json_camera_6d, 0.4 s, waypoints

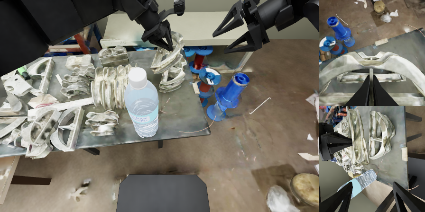R 176 -178 392, -70 30 65, 71 43 56, 65. L 34 -197 473, 59 51 62, -22 85 -49, 5. Base. Camera 456, 0 -50 -87
{"right": {"position": [0.176, -0.178, 0.392], "rotation": [0.112, -0.850, 0.515, 0.706, 0.433, 0.561], "gripper": 0.065}, "left": {"position": [0.034, -0.197, 0.473], "rotation": [0.775, -0.154, -0.612, -0.215, 0.847, -0.486], "gripper": 0.005}, "base": [0.000, 0.000, 0.000]}

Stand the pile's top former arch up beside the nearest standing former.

{"right": {"position": [0.128, -0.177, 0.395], "rotation": [0.117, -0.852, 0.510, 0.716, 0.428, 0.552], "gripper": 0.066}, "left": {"position": [0.012, -0.192, 0.463], "rotation": [0.683, -0.259, -0.683, -0.170, 0.853, -0.494], "gripper": 0.000}, "base": [0.000, 0.000, 0.003]}
